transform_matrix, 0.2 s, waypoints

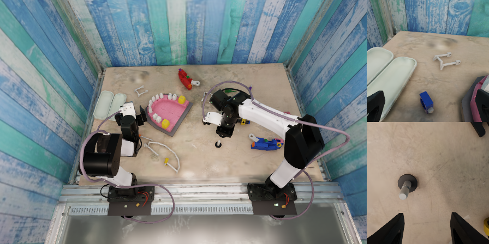R 253 -109 94, 7 4 -100, 94 -34 5, 45. L 373 327 107, 95 20 -23, 21 -98 0, 91. Camera -176 59 924, 50 1 -86, -1 -100 -2
right matrix: 0.336 0.939 0.070 0.253 0.940 -0.339 0.037 -0.109 0.059 0.053 -0.997 0.094; gripper: 0.045
left matrix: 0.225 0.207 0.952 0.373 0.051 -0.978 0.201 0.327 0.973 0.004 -0.231 0.107; gripper: 0.091

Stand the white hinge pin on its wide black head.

right matrix: 0.288 0.958 -0.003 0.237 0.958 -0.288 0.002 -0.106 0.001 -0.003 -1.000 0.096
